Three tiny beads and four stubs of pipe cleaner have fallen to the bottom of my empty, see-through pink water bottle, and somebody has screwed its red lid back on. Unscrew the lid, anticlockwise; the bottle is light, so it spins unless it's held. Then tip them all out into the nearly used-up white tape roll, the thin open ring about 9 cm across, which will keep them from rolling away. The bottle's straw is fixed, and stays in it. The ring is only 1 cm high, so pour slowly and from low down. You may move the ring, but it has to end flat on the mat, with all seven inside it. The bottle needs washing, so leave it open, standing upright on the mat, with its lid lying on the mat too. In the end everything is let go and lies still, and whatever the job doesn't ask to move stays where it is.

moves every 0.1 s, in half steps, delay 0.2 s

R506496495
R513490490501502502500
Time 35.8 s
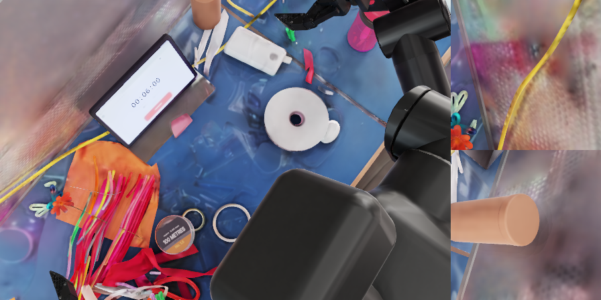C581 R525756377422558523528500596103e595712279 L404755230452556568582500558103e514710156

R531480478501506502500e544480469
R546472467501510502500e559472455
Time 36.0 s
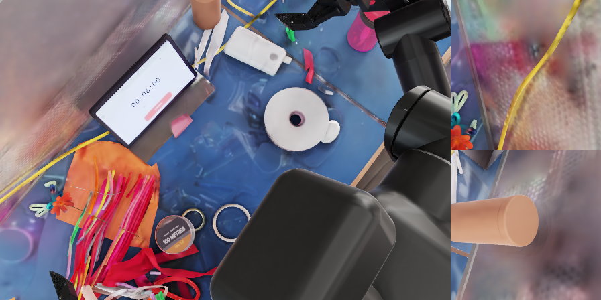C581 R526755376421557523529500596103e597712277 L404755230452556568582500558103e514710156

R561474461502508499500
R560472459501508502500
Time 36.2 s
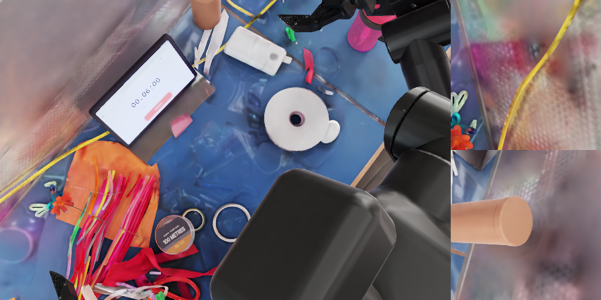C581 R530751374421556527532500595103e601710273 L404755230452556568582500558103e514710156

R556470462501510502500e545464443
R559474462501510502500e550456444
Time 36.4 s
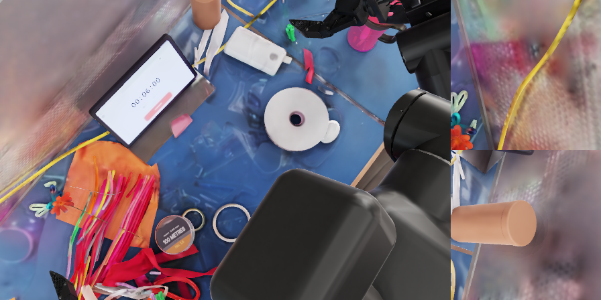C581 R535748369422555529535500594103e605707267 L404755230452556568582500558103e514710156

R568484460500510500500
R566486464501512502500
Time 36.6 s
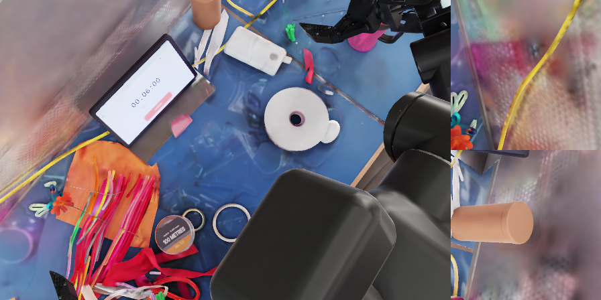C581 R540745366422553532538500593103e608704261 L404755230452556568582500558103e514710156

R566492467502510503500e533454447
R570500469504510505500e547440456
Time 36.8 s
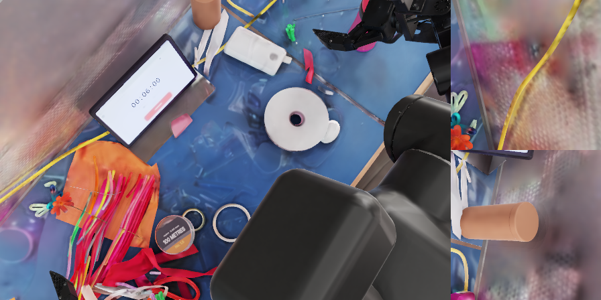C581 R547743362423552536542500591103e611700255 L404755230452556568582500558103e514710156

R577512466501510502500
R576518467500510503500
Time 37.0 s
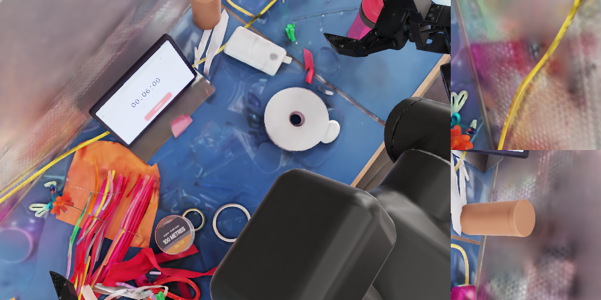C581 R553742360422549540545499589103e614695250 L404755230452556568582500558103e514710156

R575522473501510504500e534448479
R574526471501510504500e531452484
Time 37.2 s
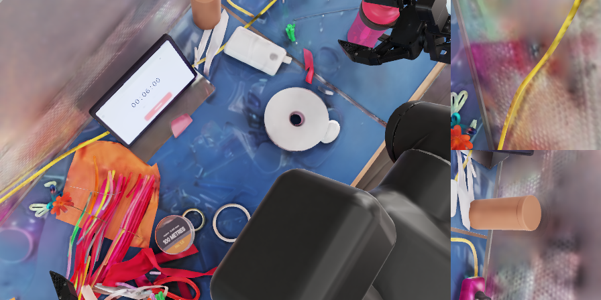C581 R560742357423547543548499588103e618690247 L404755230452556568582500558103e514710156

R549522478
R546522485500506500500
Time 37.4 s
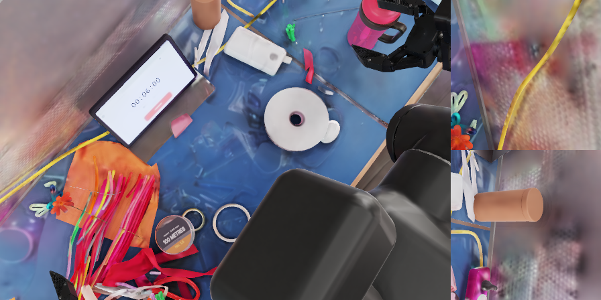C581 R567744354423544546551499586103e620686245 L404755230452556568582500558103e514710156

R556522487504508505500e513484500
R567528486502510506500e516482505
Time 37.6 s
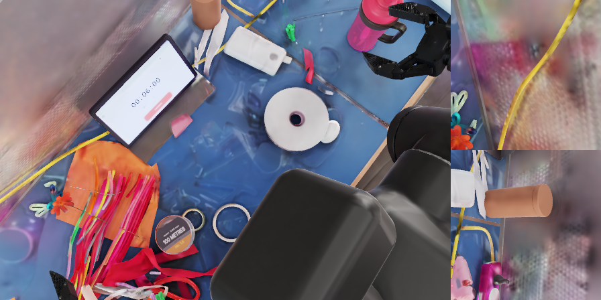C581 R571746353424544547552499585103e621683244 L404755230452556568582500558103e514710156

R564542491500508503500
R560546502502508506500
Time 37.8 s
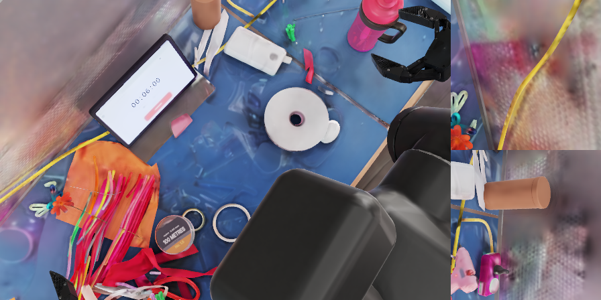C581 R578748352424541551555499583103e622683245 L404755230452556568582500558103e514710156

R549540511503508508500e504518535
R541546524504508505500e511518550
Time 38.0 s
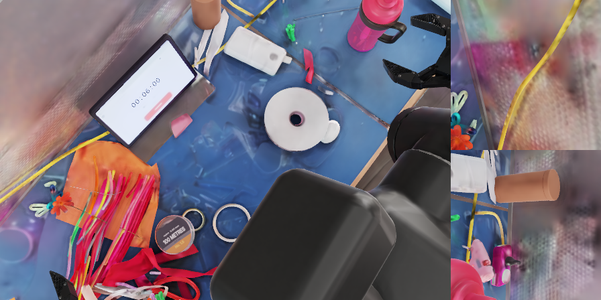C581 R584753351425540553557500582103e622684247 L404755230452556568582500558103e514710156

R533554523501504502500
R524548525501504504500
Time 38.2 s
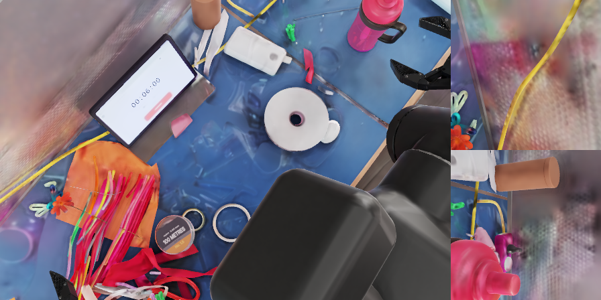C581 R589757354426537556560499580103e622687251 L404755230452556568582500558103e514710156

R514528522
R509522521501504502491e506508541
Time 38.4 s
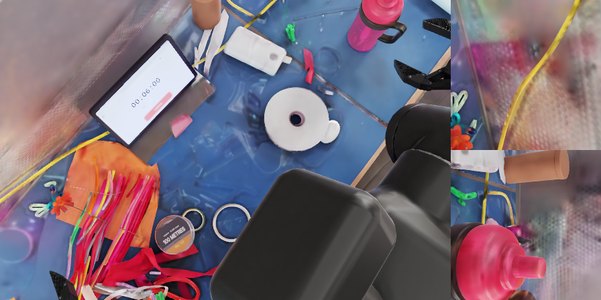C581 R592762355426536557561500579103e622690255 L404755230452556568582500558103e514710156

R509520521503502500491e509504541
R507526510500498500493
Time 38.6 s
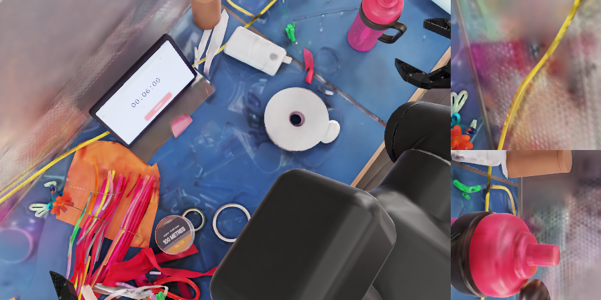C581 R593764358427534559563500578102e621691259 L404755230452556568582500558103e514710156

R506520511
R503514513
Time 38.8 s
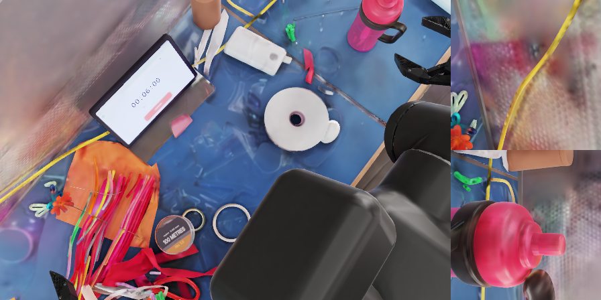C581 R594766359427535558562500578094e622692263 L404755230452556568582500558103e514710156

R503508510e503502523
R503508510e504498522
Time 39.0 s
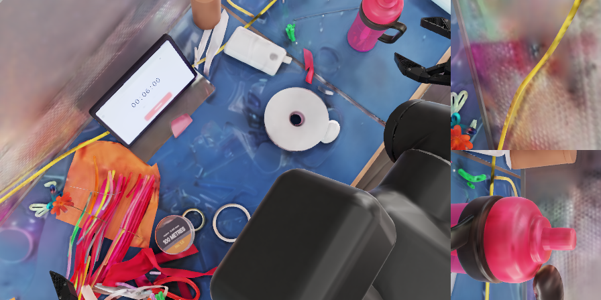C581 R595768360427535558562500578094e621693265 L404755230452556568582500558103e514710156

R501512504500500500500
R500512507
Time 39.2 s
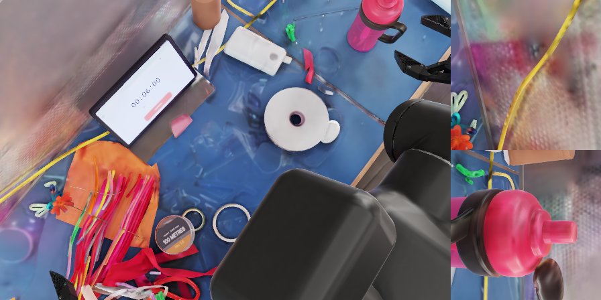C581 R595769361427534559562500578094e621694267 L404755230452556568582500558103e514710156

R497508510
R498502507
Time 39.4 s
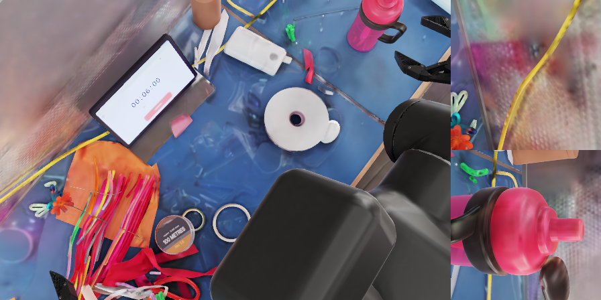C581 R596770361427534559563500578094e620695268 L404755230452556568582500558103e514710156

R498498504e505494506
Re506494505
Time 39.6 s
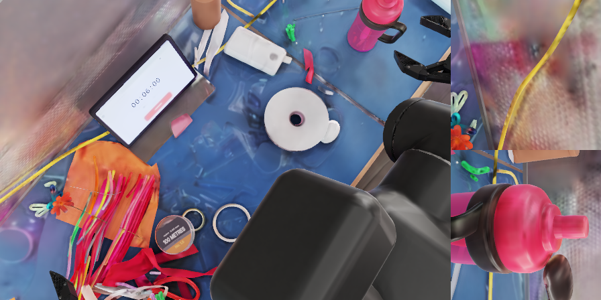C581 R596770362427534559563500578094e620695269 L404755230452556568582500558103e514710156

hold
hold
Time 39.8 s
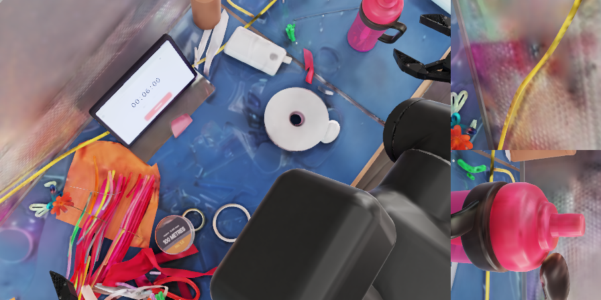C581 R595770362427534559563500578094e620695270 L404755230452556568582500558103e514710156

hold
hold
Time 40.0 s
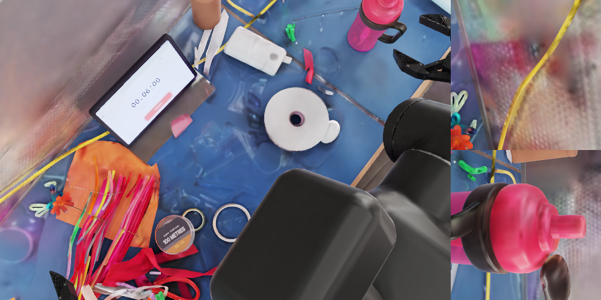C581 R595770362427534559563500578094e621695270 L404755230452556568582500558103e514710156

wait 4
R492510509
R484520515500498500500
R463528531500496500500
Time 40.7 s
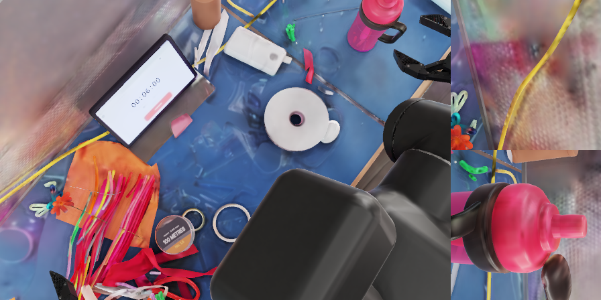C581 R596771362427535559563500578094e620695271 L404755230452556568582500558103e514710156

R453530541501496502500
R456524539
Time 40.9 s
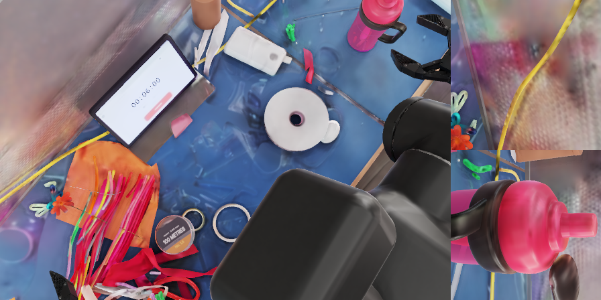C581 R593774365427535558562500579094e618698274 L404755230452556568582500558103e514710156

R460518533
R464514528
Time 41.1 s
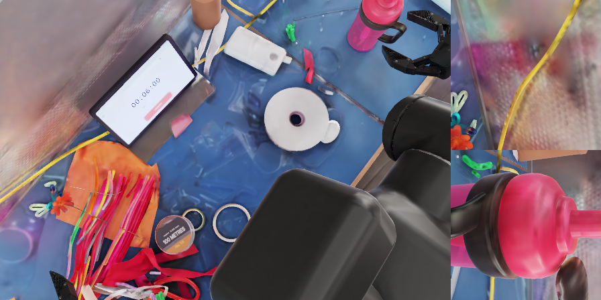C581 R589777368426534558561500579094e615700278 L404755230452556568582500558103e514710156

R467510523
R473510518
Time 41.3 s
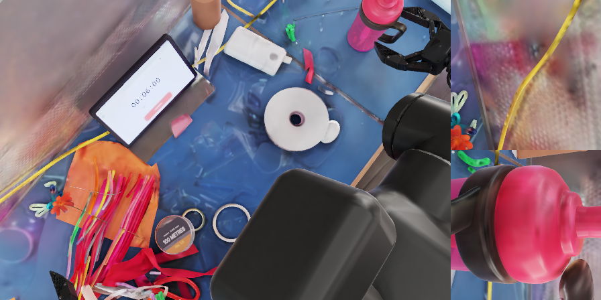C581 R586779371426534558561500579094e613702281 L404755230452556568582500558103e514710156

R479508516
R483504513
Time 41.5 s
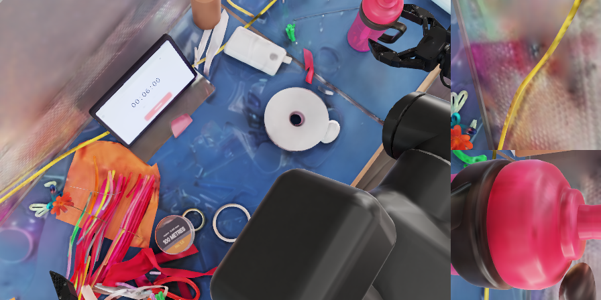C581 R583780373426534558561500579094e611703282 L404755230452556568582500558103e514710156

R486504511
R486504508
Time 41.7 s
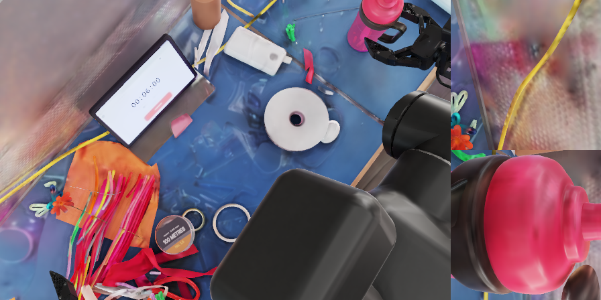C581 R582780374426534558561500579094e610703283 L404755230452556568582500558103e514710156

R485502509
R486502511
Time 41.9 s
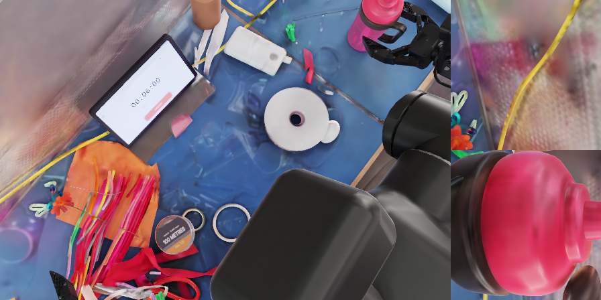C581 R581781374426534558561500579094e610704284 L404755230452556568582500558103e514710156

R486504511
R490502507500498500461
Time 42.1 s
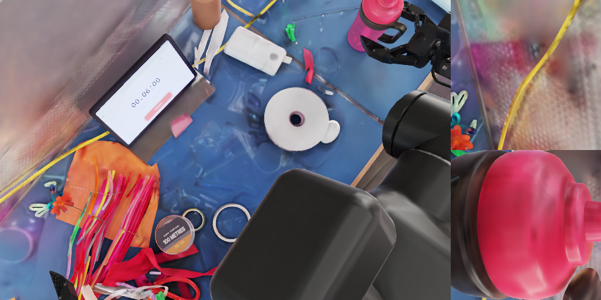C581 R580781375426534558561500579094e609704285 L404755230452556568582500558103e514710156

R492500503500498500461
R496498501500498500467
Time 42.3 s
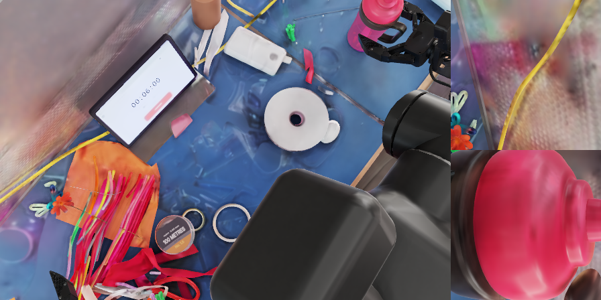C581 R579782376426534557561500579088e609704285 L404755230452556568582500558103e514710156

R496500501500500500481
R496500501500500500481
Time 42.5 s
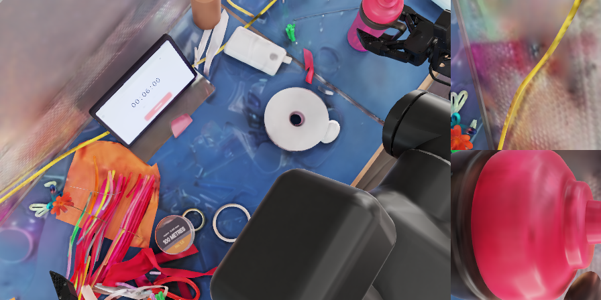C581 R579781376425534557561500579075e609704286 L404755230452556568582500558103e514710156

R497500500500500500481
hold
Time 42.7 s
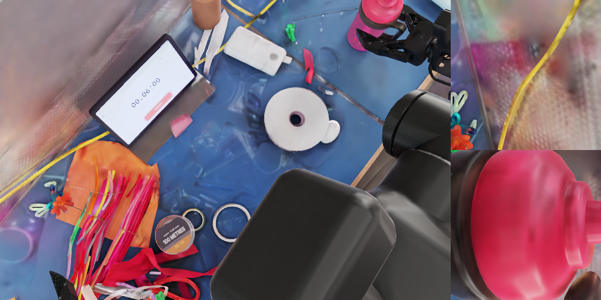C581 R579781376425534557561500579075e609704286 L404755230452556568582500558103e514710156

hold
hold
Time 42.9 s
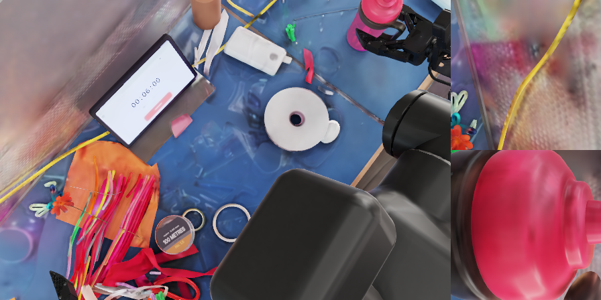C581 R579781376425534557561500580075e609704286 L404755230452556568582500558103e514710156

hold
R499492498 L504500502500504503500
R498484497 L506498505499506506500
R490468490 L516500508497514510500e487478450
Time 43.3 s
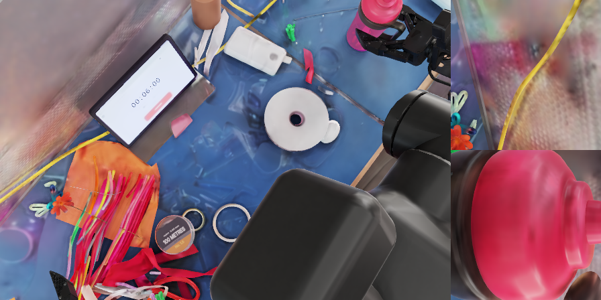C581 R578781376426534557561500579075e610704284 L404754230452555568582501557103e514710156

R486458485500498500490 L523500513495522514500e479468433
R472452474504492499490 L530506510492526516500
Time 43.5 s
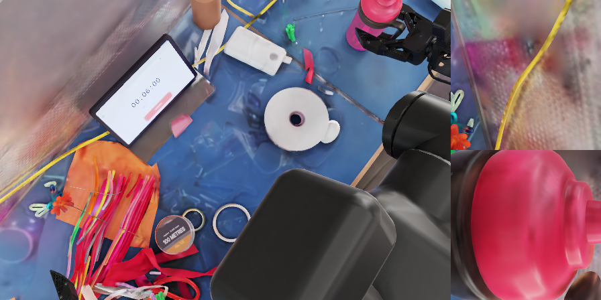C581 R577778376426535558561500579075e613702281 L405753232452553570584504554103e513708152

R463452468506492498490 L531502514495528519500
R472470476503494498490 L523504507495518514500e484478462
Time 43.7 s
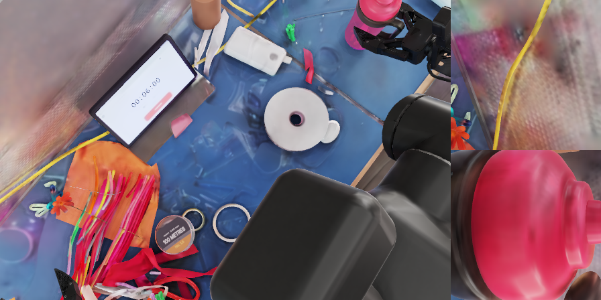C581 R575774374425534556559499580075e617698277 L407753233456551573588511546103e511706147

R465482471505490496490 L519506505496516511500e480478465
R450482465506488495490 L526502510495522514500
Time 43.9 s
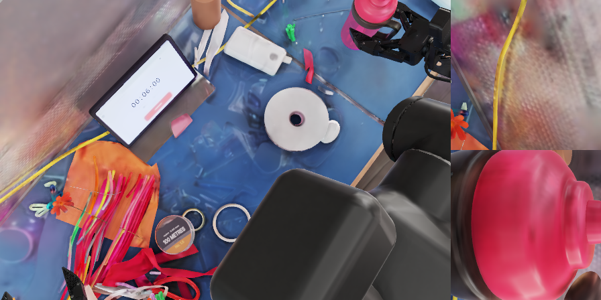C581 R571770371424534555557497582075e619696274 L409752234458549576590517539103e510704144

R448480465508488497490 L523504510494520512500
R450484465506488495490 L523502510495520514500
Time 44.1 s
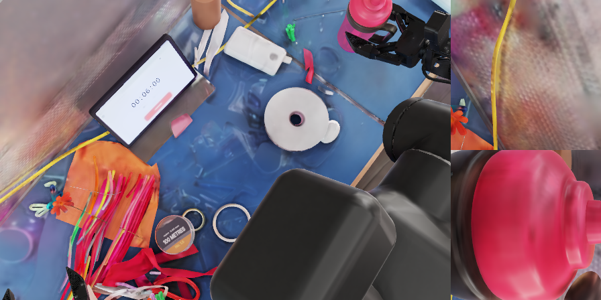C581 R566768368422534553554494584075e621695272 L411752236461548579592522532103e508702141

R444484463508488494490 L523500513497522515500
R444484463508488497490 L522504509495520514500
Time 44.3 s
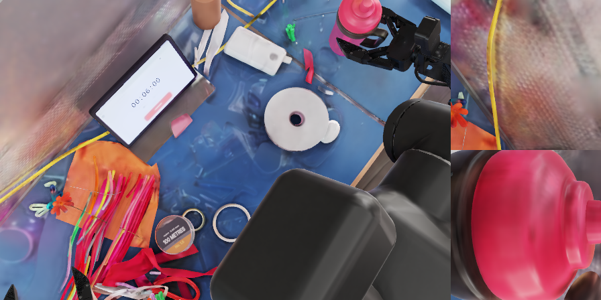C581 R561767364421534550550491586075e622693270 L413751237464547581593528525103e506701139

R444486463508488497490e513484497 L521500511495520514500
R442486461508488494490e516482501 L523500513495522514500
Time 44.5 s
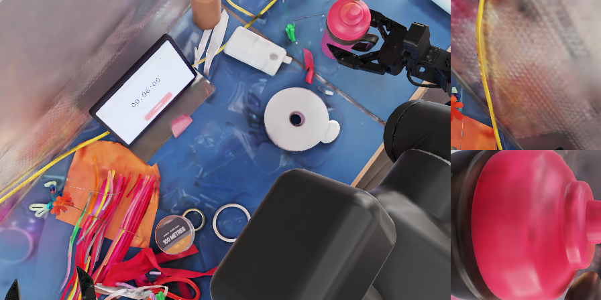C581 R555765360419534548546487588075e623692269 L415751239467546583593533518103e505700138

R441486459508484494490 L521500511495520514500
R444490460506486495490 L519498511497520515500
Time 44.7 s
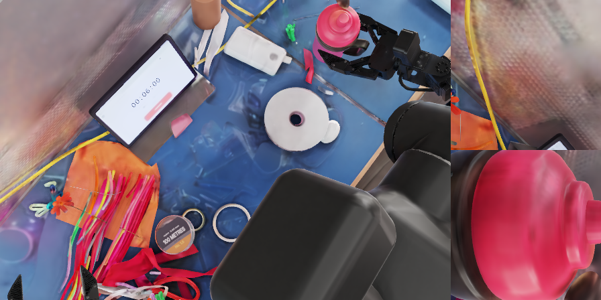C581 R549764357418535545542483589075e624691268 L417750240472545584592538510103e503699137

R442492461508488494490 L521496514498522517500
R445494461508488494490 L517498512497520515500
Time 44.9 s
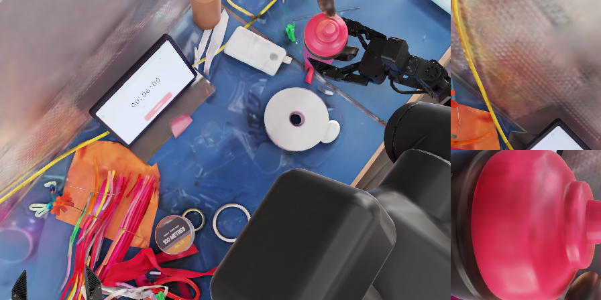C581 R544764353417536542537480591075e625690268 L420750241475545586590544503103e501698136

R445498461507488492490 L517498512497520515495
R443500458507488490490e508490504 L518496514497522515495
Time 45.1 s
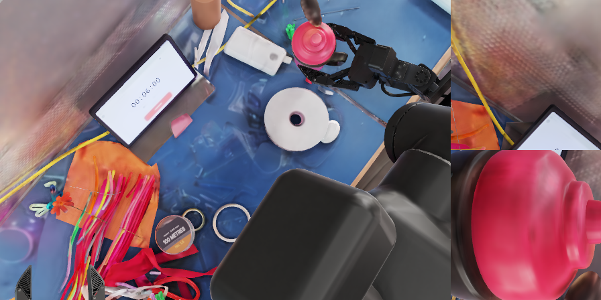C581 R538763349416537539532476592075e625689267 L422750243479544587587549496103e498698135

R444498457505488491490e508492507 L518496514497520515500
R445500454505486491490 L517494515497520515500
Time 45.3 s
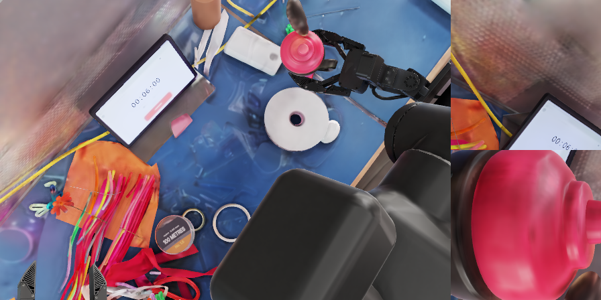C581 R532764345416540537528472592075e625689267 L424749244483544588584554489101e496697134

R443502455508486491490 L518496514497522515500
R443500458507488492490 L517496512497520515500
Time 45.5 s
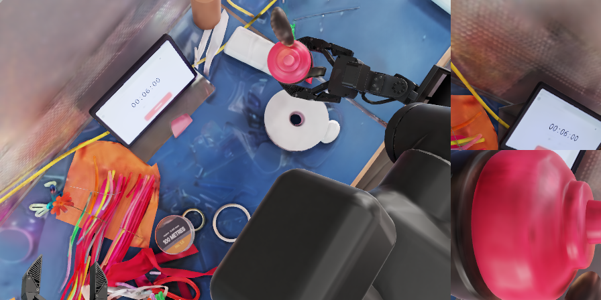C581 R527765340416542534522469593075e626688267 L426748245487544589580558483099e493697134

R442498461507488492490 L517496512497520515500
R438496459508486491490 L519494515498522517500
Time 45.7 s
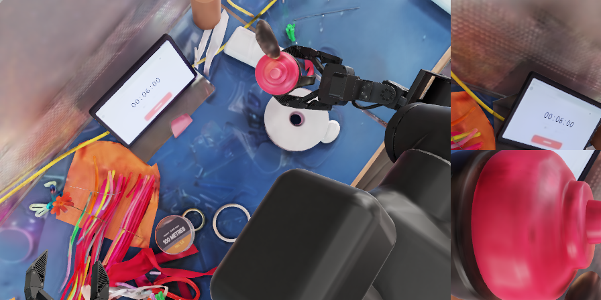C581 R522766335416545531517466593075e626688267 L428748247491545589575562476099e491696133

R440496461507488492490 L514494515498520517500
R438496462507488492490 L514494515498520517500
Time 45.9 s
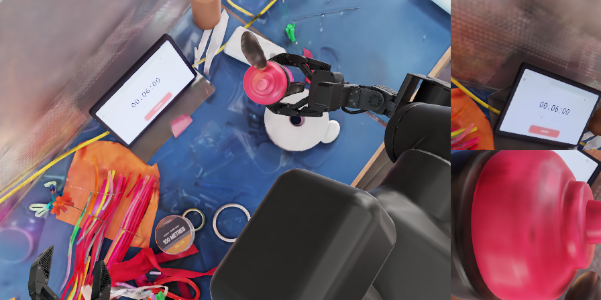C581 R516766331417548528510463592075e625689267 L430747248496545589569566470099e488696133

R437498458508488491490 L517494515498520517500
R438496459507488492490 L515494513497520515500
